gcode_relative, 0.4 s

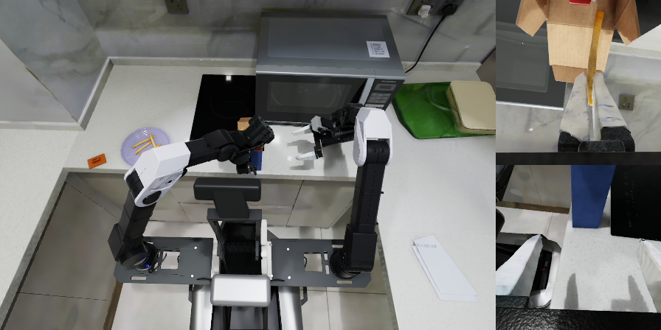R 369 -173 128, -6 94 -35, 100 6 0, 97. L 353 9 212, 79 -1 -61, -5 100 -8, 8. Camera -147 -36 888, 49 3 -87, 4 -100 -2

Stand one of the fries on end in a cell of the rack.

T1 G91 G1 X0.0 Y0.0 Z0.0 A0.0 B0.0 C0.0 S97.9
T2 G91 G1 X8.2 Y-0.4 Z-32.7 A0.5 B6.5 C0.1 S0.6
